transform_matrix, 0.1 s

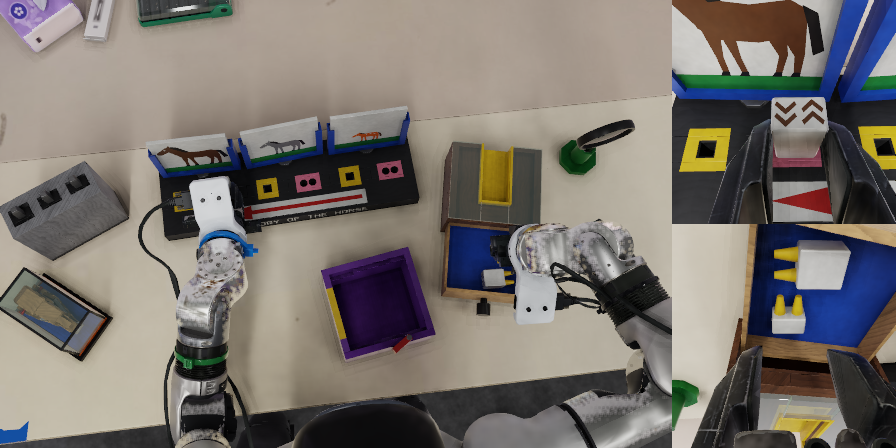R 265 -242 72, 25 -1 -97, 3 100 0, 37. L 395 143 60, 86 4 -51, 5 -100 0, 25. Camera 70 17 958, 28 -3 -96, -11 -99 0
right matrix: -0.967 0.034 0.253 0.265 0.034 0.999 -0.006 -0.242 -0.253 0.003 -0.968 0.072; gripper: 0.037
left matrix: 0.513 0.046 0.857 0.395 0.027 -0.999 0.038 0.143 0.858 0.004 -0.514 0.060; gripper: 0.025

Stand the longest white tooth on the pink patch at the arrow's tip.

right matrix: -0.967 0.036 0.251 0.265 0.035 0.999 -0.006 -0.242 -0.251 0.003 -0.968 0.072
left matrix: 0.518 0.047 0.854 0.394 0.028 -0.999 0.038 0.144 0.855 0.004 -0.519 0.053; gripper: 0.000
